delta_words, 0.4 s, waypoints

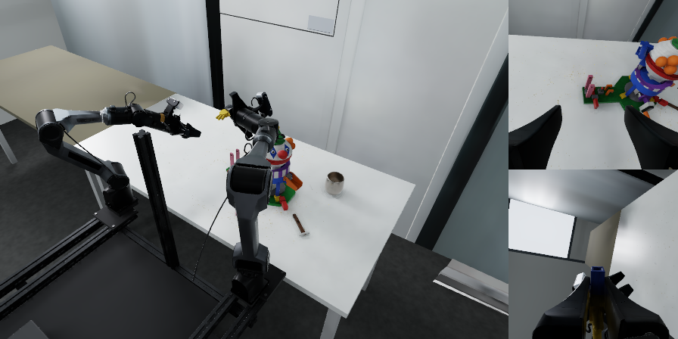R -75 566 1001, -55 18 82, 29 96 -1, 13. L -229 698 1076, 69 57 44, 64 -20 -74, 71. Camera 948, 0 63 77, 100 -1 0

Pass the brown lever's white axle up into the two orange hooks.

R right 5 up 3 cw 1 close 13 L right 23 up 19 near 4 tipnear 8 ccw 5 tipright 18 close 41
